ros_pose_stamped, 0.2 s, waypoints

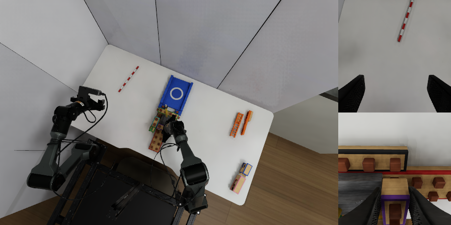R 282 -15 54, -2 26 -97, -100 -5 0, 31. L 248 364 236, 52 9 -85, 15 -99 -1, 76. Camera 153 -96 1151, 20 10 -97, 42 -91 0
right_pose: {position: {x: 0.2816, y: -0.0151, z: 0.0543}, orientation: {x: -0.718, y: 0.683, z: 0.097, w: 0.090}}
right_gripper: {position: 0.0311}
left_pose: {position: {x: 0.2480, y: 0.3639, z: 0.2359}, orientation: {x: -0.958, y: -0.073, z: -0.275, w: 0.024}}
left_gripper: {position: 0.0763}

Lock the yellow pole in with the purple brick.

right_pose: {position: {x: 0.2814, y: -0.0161, z: 0.0479}, orientation: {x: -0.719, y: 0.682, z: 0.097, w: 0.090}}
right_gripper: {position: 0.0000}
left_pose: {position: {x: 0.2482, y: 0.3640, z: 0.2359}, orientation: {x: -0.959, y: -0.073, z: -0.275, w: 0.024}}
left_gripper: {position: 0.0773}
